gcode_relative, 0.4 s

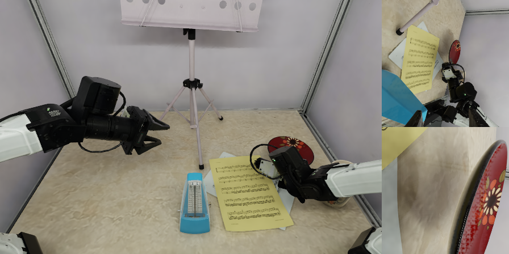R 305 -319 86, 80 -30 -53, 50 -17 85, 4. L 250 88 286, 42 -74 -52, 26 -45 85, 42. Camera -181 6 666, 77 1 -64, 0 -100 -1

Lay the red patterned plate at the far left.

T1 G91 G1 X-10.7 Y46.1 Z29.7 A-0.2 B0.1 C15.5 S0.0
T2 G91 G1 X0.0 Y0.0 Z0.0 A0.0 B0.0 C0.0 S42.7
